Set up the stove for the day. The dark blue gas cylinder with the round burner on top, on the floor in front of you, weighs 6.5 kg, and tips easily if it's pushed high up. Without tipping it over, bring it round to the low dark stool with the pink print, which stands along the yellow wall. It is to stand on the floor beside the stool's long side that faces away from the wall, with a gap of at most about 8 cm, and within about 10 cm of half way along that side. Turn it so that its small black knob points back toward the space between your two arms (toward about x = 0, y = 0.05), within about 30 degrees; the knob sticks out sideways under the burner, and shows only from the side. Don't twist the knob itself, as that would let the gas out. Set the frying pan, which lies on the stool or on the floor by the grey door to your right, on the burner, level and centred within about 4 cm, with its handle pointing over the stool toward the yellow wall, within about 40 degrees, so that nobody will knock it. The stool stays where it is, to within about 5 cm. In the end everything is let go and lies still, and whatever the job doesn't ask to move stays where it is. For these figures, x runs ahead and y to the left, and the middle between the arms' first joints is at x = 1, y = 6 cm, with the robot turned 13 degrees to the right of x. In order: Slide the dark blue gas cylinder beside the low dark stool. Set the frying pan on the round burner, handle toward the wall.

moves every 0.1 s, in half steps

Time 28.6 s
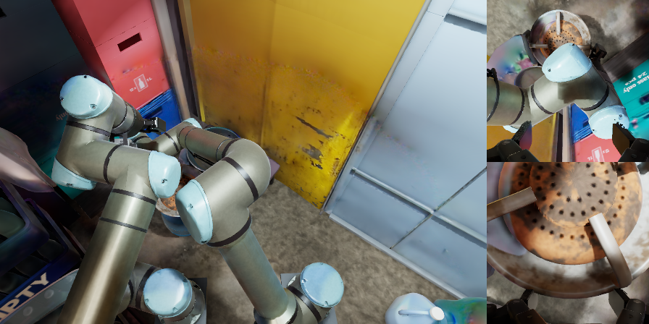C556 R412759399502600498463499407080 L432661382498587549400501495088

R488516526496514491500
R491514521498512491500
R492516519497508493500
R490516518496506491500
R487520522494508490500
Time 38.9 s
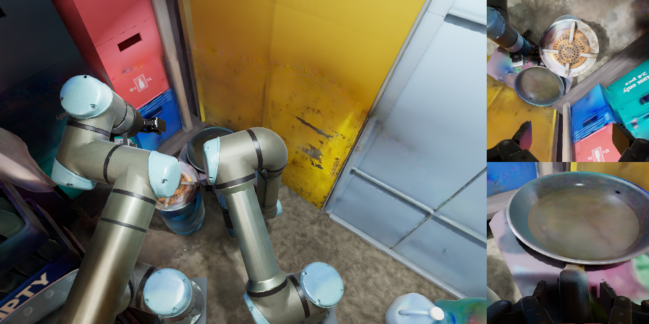C556 R473793423480570569596499529062 L432661382498587549400501495088

R499504504
R497504503
hold
R500504502
R500504502
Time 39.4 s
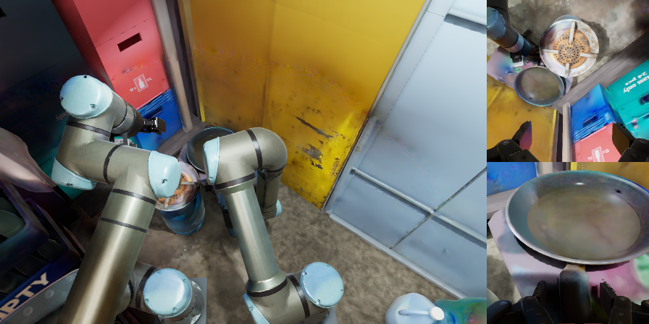C556 R473794423480570569596499529062 L432661382498587549400501495088

R500504502
R497504503
R498506502
R499506504
hold
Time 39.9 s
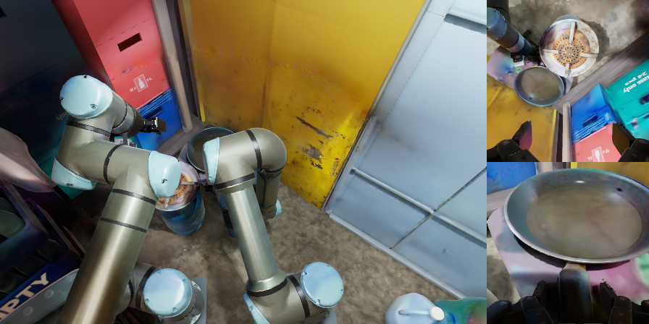C556 R473795423480570569596499529062 L432661382498587549400501495088

hold
hold
R498500500500500500460
R498500500500500500460
R500500500500500500460
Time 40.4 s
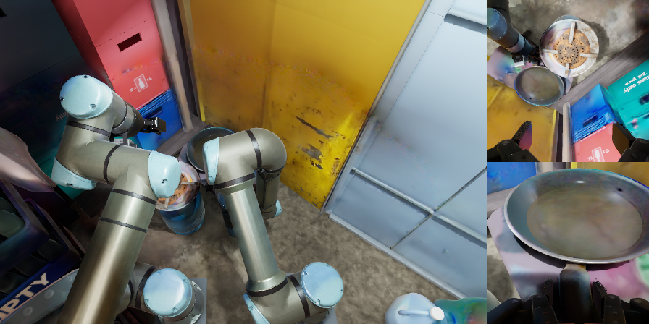C556 R472795424480570569596499529040 L432661382498587549400501495088

R500500500500500500460
R500500500500500500468
R500500500500500500471
R500500500500500500471
R500500500500500500471
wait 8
R500492500
R502482500502502502490
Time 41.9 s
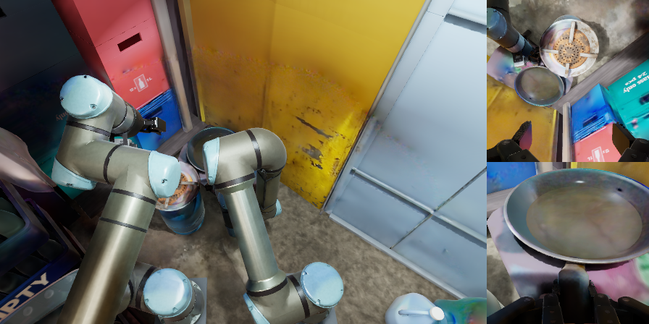C556 R472795424480570569596499529030 L432661382498587549400501495088

R505462497
R507448495
R508438493
R507436495
R508432493500498500490
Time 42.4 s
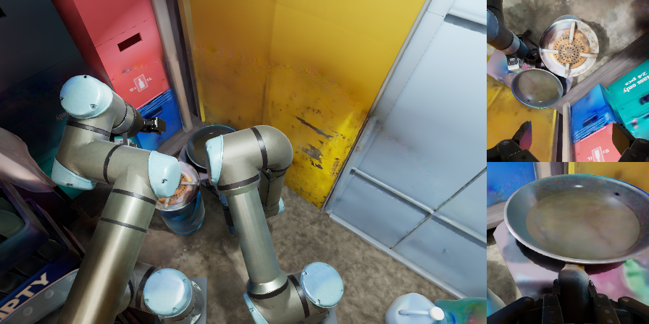C556 R474784422480570569596500528029 L432661382498587549400501495088

R508430493500496500490
R510414492502492500490
R510400492502490500490
R512382490502488500490
R512380490502488500490
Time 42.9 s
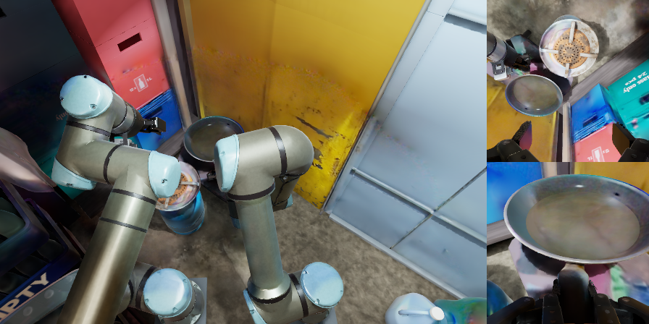C556 R477764419475570567594500534029 L432661382498587549400501495088

R515380489502488500490
R515384489502488500490
R512402490502490500490
R510418494502492500490
R505446495
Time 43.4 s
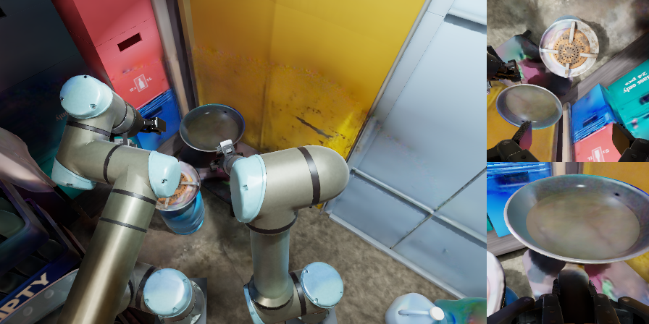C556 R479742417470570565591500542029 L432661382498587549400501495088

R502460498502496500490
R500482500
R502490500
R500494500
R500494500
R500494502
R500494502
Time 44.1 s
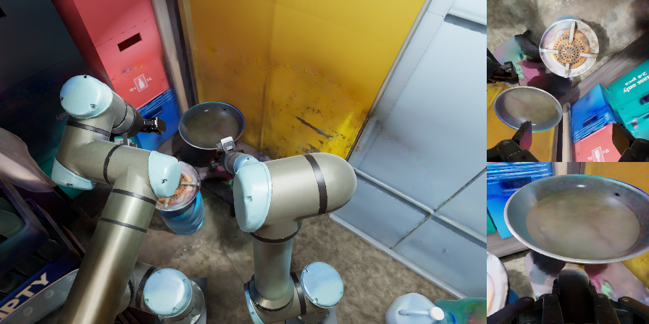C556 R480739417469570565590500543029 L432661382498587549400501495088

R500496502
hold
hold
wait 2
R498500500500494500490
R496500499500490500490
